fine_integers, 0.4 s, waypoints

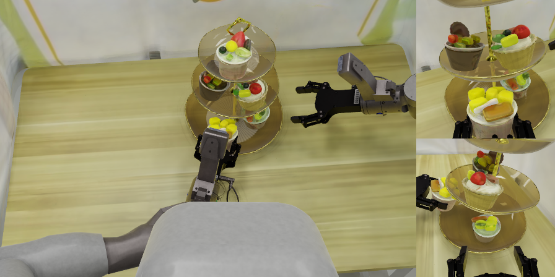R 569 -224 108, 29 85 -44, 95 -29 8, 70. L 512 -45 80, 92 -30 -27, -32 -95 -6, 53. Camera -79 27 1047, 52 -4 -85, -7 -100 0
56885,-22353,10818,-17859,-13982,-11827,6981,51182,-4501,8002,23440,-4397,17989,5315

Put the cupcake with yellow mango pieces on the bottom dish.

56886,-22341,10791,-17855,-14005,-11836,7018,54106,-5480,6411,23408,-4393,18075,1262
